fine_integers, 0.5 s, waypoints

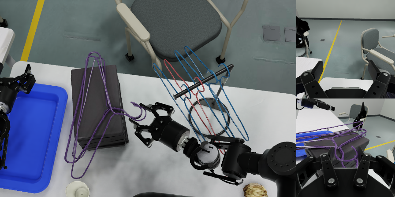R 387 105 263, 43 86 -26, 90 -43 8, 55. L 484 518 272, 95 9 -29, 9 -100 0, 87. Camera 78 22 1250, 34 6 -94, 16 -99 0
38722,10525,26294,-17493,-11761,-14065,5483,48396,51839,27203,-24777,-1168,-18391,8740

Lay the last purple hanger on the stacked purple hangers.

40761,11984,23951,-17722,-11155,-14089,3844,48402,51840,27182,-24768,-1181,-18382,8740
